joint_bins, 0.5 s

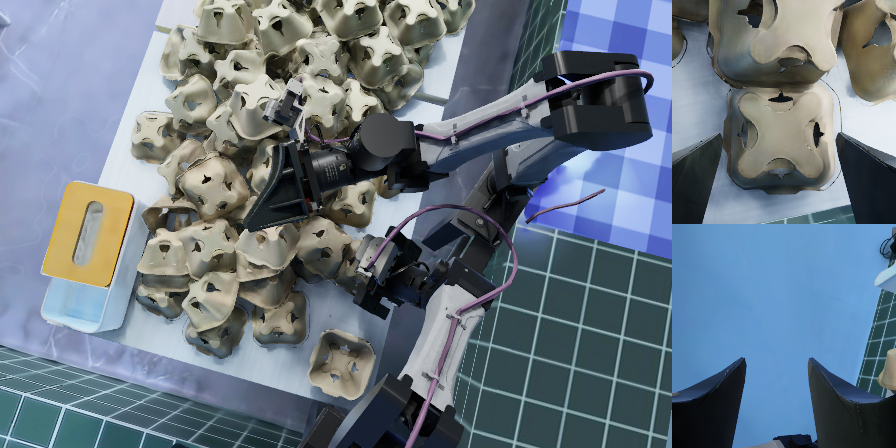R joints 40 86 36 61 -14 74, 283 25 269, 57 80 18, 35 -5 -93, 47. L joints -90 119 78 -61 -54 -104, 117 -30 40, 81 12 -58, 15 -99 -1, 86. Camera 125 58 919, 10 -14 -99, -82 -58 0

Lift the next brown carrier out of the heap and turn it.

128 128 128 128 128 128 140 130 129 124 136 128 131 255
